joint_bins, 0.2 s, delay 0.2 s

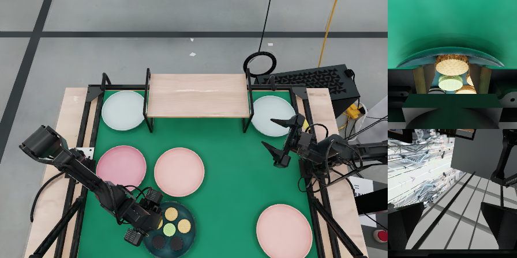R joints 5 4 2 13 27 -15, 59 -237 236, 38 91 18, -90 41 -17, 80. L joints -36 99 49 -13 -6 -12, -208 154 26, -19 -42 -89, 92 -40 -1, 46. Camera -281 8 1018, 41 0 -91, 0 -100 0

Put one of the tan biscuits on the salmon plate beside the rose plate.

128 128 128 128 128 128 255 134 121 140 107 125 122 101
